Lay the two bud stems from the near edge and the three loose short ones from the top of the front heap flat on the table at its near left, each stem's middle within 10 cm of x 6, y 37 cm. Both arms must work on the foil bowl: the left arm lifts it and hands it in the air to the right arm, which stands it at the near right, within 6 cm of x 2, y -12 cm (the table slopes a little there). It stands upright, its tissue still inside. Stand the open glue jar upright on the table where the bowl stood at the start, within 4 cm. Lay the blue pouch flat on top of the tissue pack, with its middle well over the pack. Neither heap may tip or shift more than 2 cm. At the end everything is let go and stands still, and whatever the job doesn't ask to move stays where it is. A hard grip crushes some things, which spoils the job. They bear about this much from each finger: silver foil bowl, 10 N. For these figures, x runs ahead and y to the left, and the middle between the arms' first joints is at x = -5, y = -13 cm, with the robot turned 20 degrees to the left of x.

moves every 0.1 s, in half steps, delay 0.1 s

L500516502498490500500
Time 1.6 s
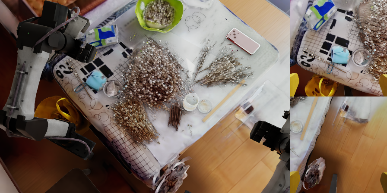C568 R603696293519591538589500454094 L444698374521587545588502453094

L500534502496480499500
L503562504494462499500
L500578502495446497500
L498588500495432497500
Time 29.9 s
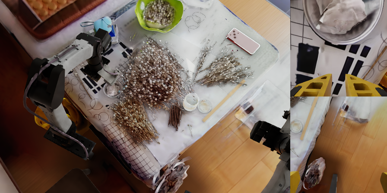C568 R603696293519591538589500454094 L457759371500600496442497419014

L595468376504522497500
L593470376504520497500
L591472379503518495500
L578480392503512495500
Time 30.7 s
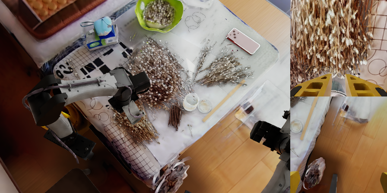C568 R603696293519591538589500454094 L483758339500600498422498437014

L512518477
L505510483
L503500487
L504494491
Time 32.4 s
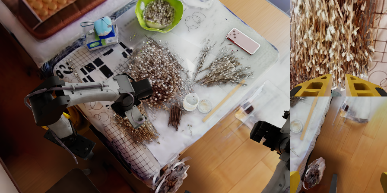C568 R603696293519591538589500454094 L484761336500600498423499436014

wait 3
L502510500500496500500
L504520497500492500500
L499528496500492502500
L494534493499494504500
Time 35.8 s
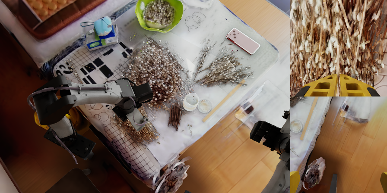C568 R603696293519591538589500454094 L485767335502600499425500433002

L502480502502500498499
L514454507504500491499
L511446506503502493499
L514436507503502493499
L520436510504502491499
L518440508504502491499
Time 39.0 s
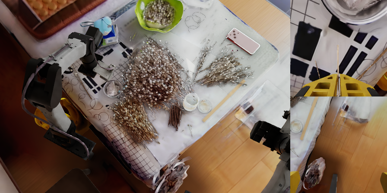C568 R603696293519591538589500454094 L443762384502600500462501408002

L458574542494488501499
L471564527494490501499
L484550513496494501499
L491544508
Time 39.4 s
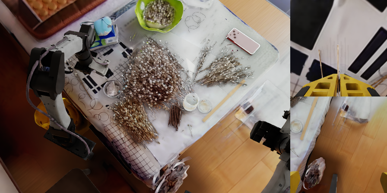C568 R603696293519591538589500454094 L438772390502600500467501405002

L494534501
L492530493494498501499
L492526491494498501499
L492524493494498501499
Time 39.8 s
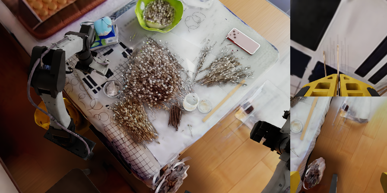C568 R603696293519591538589500454094 L438773391502600501467501405002

L492524491494498501499
L492524491494498501499
L494520491
L496516491
L498510490
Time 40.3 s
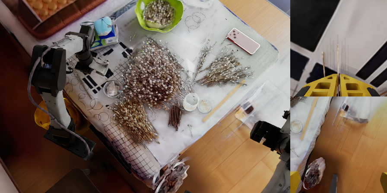C568 R603696293519591538589500454094 L437775391502600499468500405002

L498508490
L498504492
L499504496
L499504496
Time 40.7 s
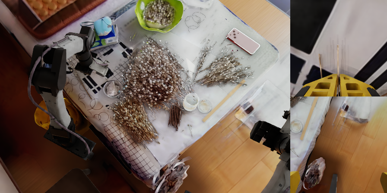C568 R603696293519591538589500454094 L437775390502600499468499405003

L499504496
L499502496
L499502496
L499502496
L499502496
L499502496
L499502496
L499502496
L499502496498500500515
L499502496498500500515
L500502498500500500510
L501502506
L501502506
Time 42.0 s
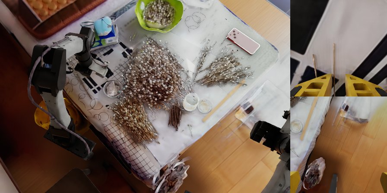C568 R603696293519591538589500454094 L436775389502600497468497405014

L501502506
L504472518508500498500
L507444531514500497500
L516424517514504497500
L524404507514508497500
L541394483514516497500
L558396463512522498500
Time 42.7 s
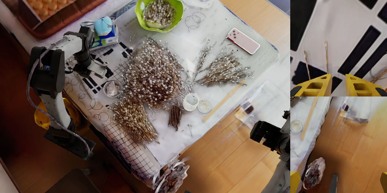C568 R603696293519591538589500454094 L438767383501600493465494407014

L580410440511528496500
L588426424511528496500
L593446407509528496500
L595458398509524496500
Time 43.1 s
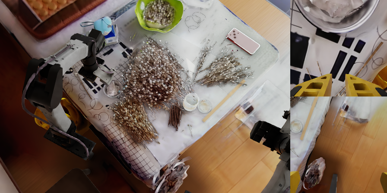C568 R603696293519591538589500454094 L452759369500600495447495415014

L596466394509522496500
L596468392509520494500
L594470393507518494500
L594470393507516494500
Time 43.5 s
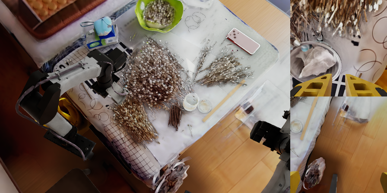C568 R603696293519591538589500454094 L466758352499600496434496425014

L592472395507514492500
L591472395505514493500
L578480412505510493500
L573488430504506491500
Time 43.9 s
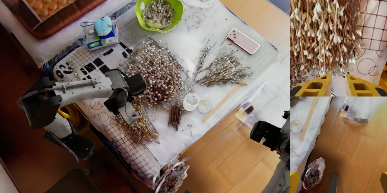C568 R603696293519591538589500454094 L479758333497600497424495435014

L560494457504502491500
L554496472504500489500
L546498486503498487500
L539500490504498489500
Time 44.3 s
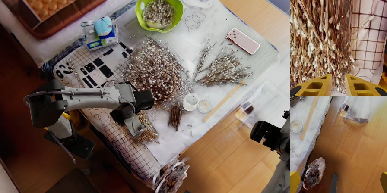C568 R603696293519591538589500454094 L484761327497600497423496437014

L529496492502498491500
L521492494501498494500
L518490496501498494500
L518488496503500493500
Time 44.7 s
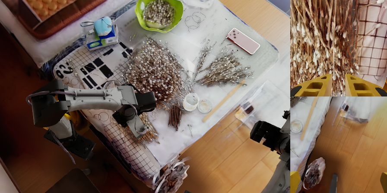C568 R603696293519591538589500454094 L485762327497600498423496436014

L518488496503500493500
L518488496503500493500
L516488497501500494500
L514488499501500494500
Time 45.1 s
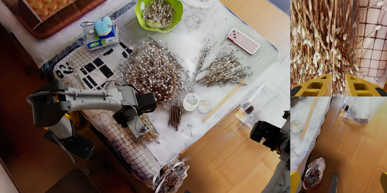C568 R603696293519591538589500454094 L486762326497600498423497436014

L513488501501500494500
L513488501501500494500
L513488501
L510490500
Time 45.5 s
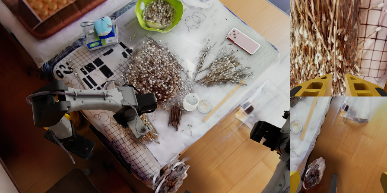C568 R603696293519591538589500454094 L487761326499600498423498436014

L506494501
L502496500
L502496500
L500496500
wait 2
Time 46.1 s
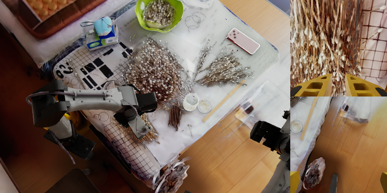C568 R603696293519591538589500454094 L487761326500600498423499436014

hold
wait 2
L502510498500502500500
L505520497500504500500
L501528494
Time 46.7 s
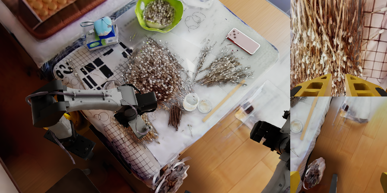C568 R603696293519591538589500454094 L490760327504600499423502436014

L494536491499504506500
L485540489498504511500
L477544488497502515500
L474540491497502515500
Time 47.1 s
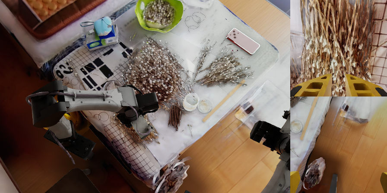C568 R603696293519591538589500454094 L492762326506600500423505437014

L474536491497502515500
L474532491497502515500
L474532491497502515500
L476532493497502515500
L476532493497502515500
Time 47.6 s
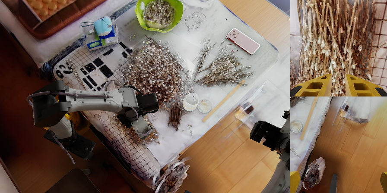C568 R603696293519591538589500454094 L492763326505600499422504437014

L478526494498500511500
L487514497
L496504499
hold
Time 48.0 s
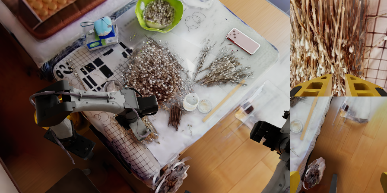C568 R603696293519591538589500454094 L489766325500600498422499437014

hold
L500504502
L500508502
L498512500
L496512501
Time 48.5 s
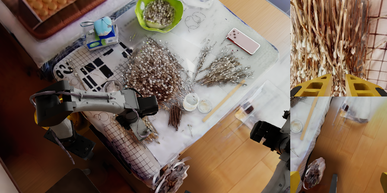C568 R603696293519591538589500454094 L489767325501600498422500437014

L496508501
L498506500
L496506501500500502485
L496506501500500502485
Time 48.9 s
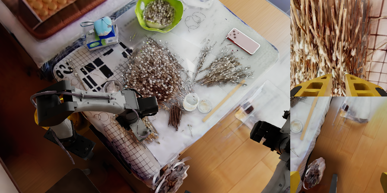C568 R603696293519591538589500454094 L490767325502600499422501437002

L491506498
L491506498
L491506498
L492506500
L504480501502500498499
L515454503502500491499
L513446503503500493499
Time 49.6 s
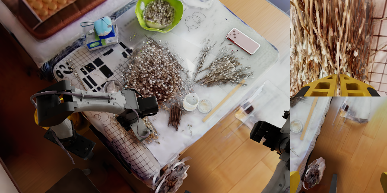C568 R603696293519591538589500454094 L488767325498600498422497438002

L517438505502500491499
L524434507503500487499
L522436508504500489499
L524446507503500487499
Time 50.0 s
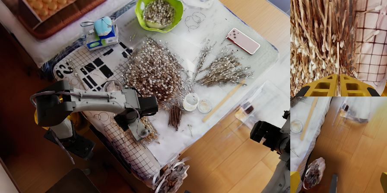C568 R603696293519591538589500454094 L485764324493600497422493438002

L531454510505500483499
L531460510505500483499
L531460510505500483499
L531460510505500483499
L531460510505500483499
